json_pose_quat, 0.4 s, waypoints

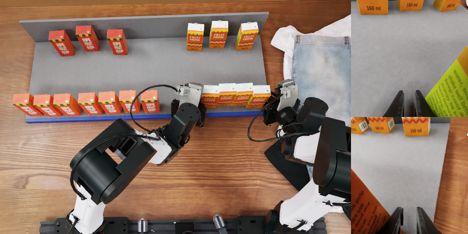R 384 -262 48, 83 35 -43, 31 -94 -17, 10. L 384 -53 42, 82 -36 -45, -33 -93 14, 12. Camera 38 2 901, 31 1 -95, -1 -100 -2
{"right": {"position": [0.384, -0.262, 0.048], "rotation": [0.154, -0.841, -0.090, -0.512], "gripper": 0.010}, "left": {"position": [0.384, -0.053, 0.042], "rotation": [0.148, 0.843, -0.110, 0.505], "gripper": 0.012}}

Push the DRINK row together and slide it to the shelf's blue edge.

{"right": {"position": [0.359, -0.232, 0.054], "rotation": [0.208, -0.828, -0.129, -0.505], "gripper": 0.012}, "left": {"position": [0.358, -0.074, 0.058], "rotation": [0.195, 0.832, -0.131, 0.502]}}
